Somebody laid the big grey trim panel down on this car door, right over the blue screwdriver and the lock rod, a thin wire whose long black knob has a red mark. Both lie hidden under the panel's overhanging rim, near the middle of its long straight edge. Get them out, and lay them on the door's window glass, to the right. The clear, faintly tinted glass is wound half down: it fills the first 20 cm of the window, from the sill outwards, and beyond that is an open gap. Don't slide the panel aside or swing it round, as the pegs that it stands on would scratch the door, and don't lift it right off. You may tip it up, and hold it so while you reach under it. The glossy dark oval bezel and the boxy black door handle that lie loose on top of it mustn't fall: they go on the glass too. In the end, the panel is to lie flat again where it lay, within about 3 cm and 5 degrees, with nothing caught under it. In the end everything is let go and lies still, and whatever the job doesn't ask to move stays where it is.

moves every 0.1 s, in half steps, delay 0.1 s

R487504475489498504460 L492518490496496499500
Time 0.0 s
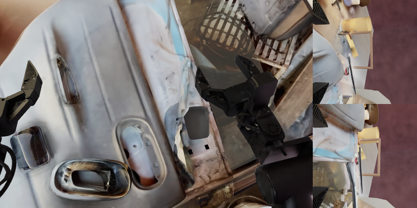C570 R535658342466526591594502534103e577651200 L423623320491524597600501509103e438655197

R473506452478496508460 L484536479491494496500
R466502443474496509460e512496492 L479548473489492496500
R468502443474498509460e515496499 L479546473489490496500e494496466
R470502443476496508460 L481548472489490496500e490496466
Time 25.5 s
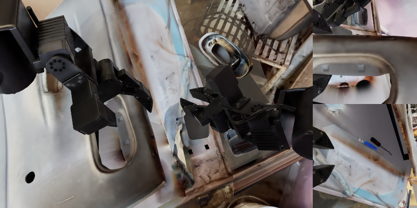C570 R519673319452571551573500569031e618626242 L488650297543589484414536464071e399586253

R496498499 L502490502
R496498499 L502492502
R496498497 L502492502
R496500497 L502494502
R496500497 L502494502
R496500497 L502494500
R496500497 L502494500
R496500497 L502494502
R496498497 L502494502
L502494502
L502494500
L502494500
L502496500
L502496500
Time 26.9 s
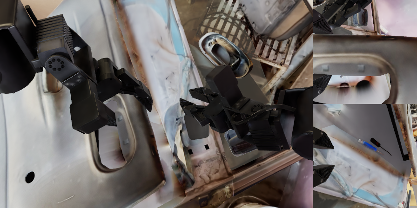C570 R519673319451571551573500569031e618626243 L488649297544589484414536464071e399586253

L502496500
L502496500
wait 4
R475508513496502499500 L498492502498502498490
R450514525492504498500 L496486501499502496490
R436510535491504502500 L489476504500500492490
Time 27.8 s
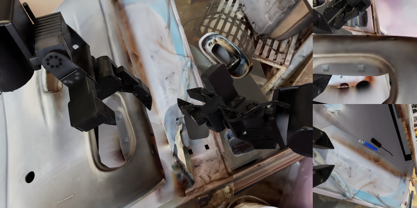C570 R514675320453573549574502568031e612630246 L488648298545588483414537463071e398586253

R438508537493506503500 L485466505498500489490
R440512537492506500500 L482460511496500489490
R438514535490504500500 L479460512496500489490
R439512539492506500500 L478464510498500489490
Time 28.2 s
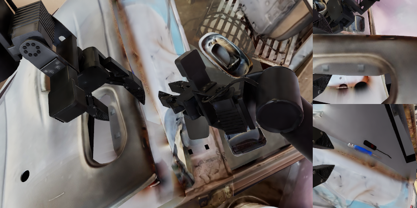C570 R502678327455576546576506565031e597637256 L484640299551584481417542462071e397585251

R442514538492506500500 L478466510498500489490
R465508522494502501500 L489480506499500494490
R471506521494502501500 L493488505
R469510525494504499500 L493490503498500498490
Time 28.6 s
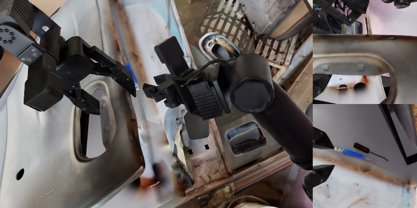C570 R494680332455578544578509562031e586639262 L481636300555581480419545462071e396585250

R463510521494504499500 L493488505
R481506515e488488520 L495492503
R487506514e497486518 L497496504
R490508518498502500500
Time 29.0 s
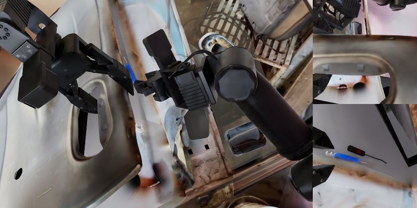C570 R488682336457580542579511561031e580638266 L481634300556580479420546462071e396585250

R485506513
R486504511
R488504512498502500500
R489504512
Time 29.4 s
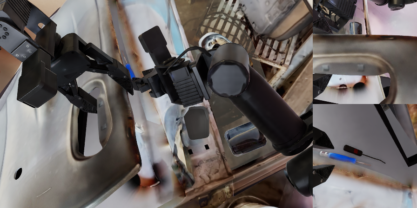C570 R486683337457580541579512560031e578637268 L480634300556580479420546462071e396585250

R490504510498502500500
R492506509
R497504507
R499502504
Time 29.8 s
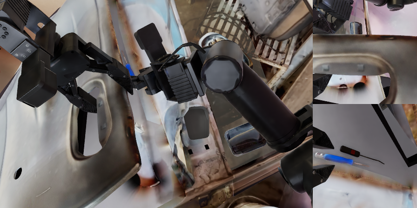C570 R483683339457581540579513559031e575637270 L480634300556580479420546462071e396585250

hold
hold
R502502502
R502502502
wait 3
R492520511501506496500
R482540519503512493500
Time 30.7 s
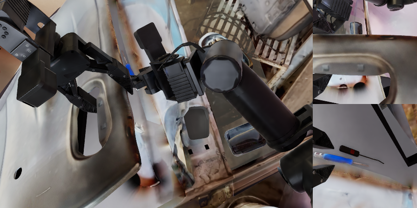C570 R483685341459581542581511557031e574637270 L480634300556580479420546462071e396585250

R477540512501506494500
R480534510
R489522512
R495512507
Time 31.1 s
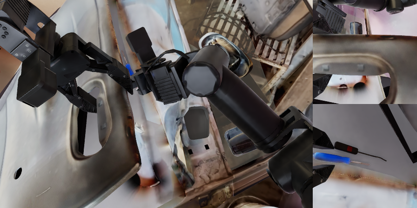C570 R480692343462582544583509555031e569637270 L480634300556580479420546462071e396585250

R497504504500500500470
R500502502500500500470
R500502498500500500479e507496503
R500502498500500500484e507496503
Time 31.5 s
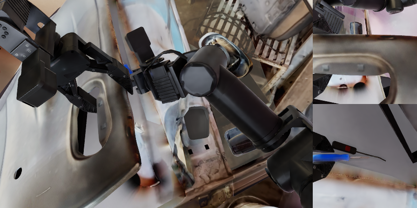C570 R479692344462581544583509555017e569637271 L480634300556580479420546462071e396585250

R502502498500500500484
R502502498500500500484
R513484494
R525466488
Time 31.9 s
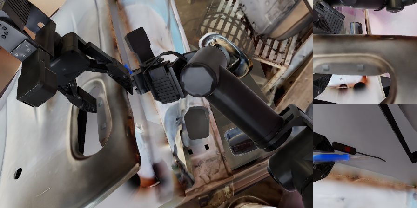C570 R479692344462581544583509555017e570637271 L480634300556580479420546462071e396585250

R530454492
R530452494
R528454493
R528452493
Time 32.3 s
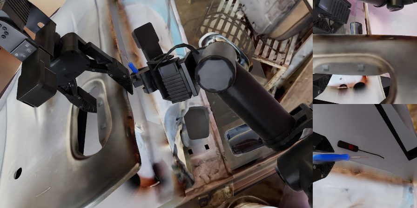C570 R485682341462582544583509555017e574636270 L480634300556580479420546462071e396585250

R517472495
R506490501
hold
hold
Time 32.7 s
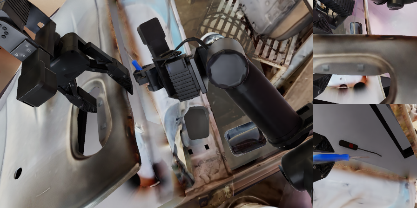C570 R487679341462581544583509555017e578635270 L480634300556580479420546462071e396585250

hold
R531498496500490498490
R559496491500478498490
R578496499503478494490
R577494501503478494490
R572496496501476496490e585444504
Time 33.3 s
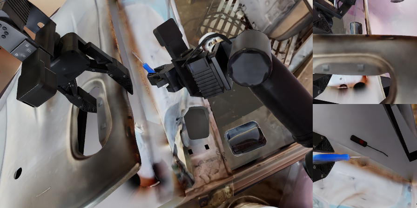C570 R500679338456582537573508568017e590629271 L480634300556580479420546462071e396585250

R576496496503476494490e586438500
R576496498503478494490
R573498494503478496490
R572500496503476496490
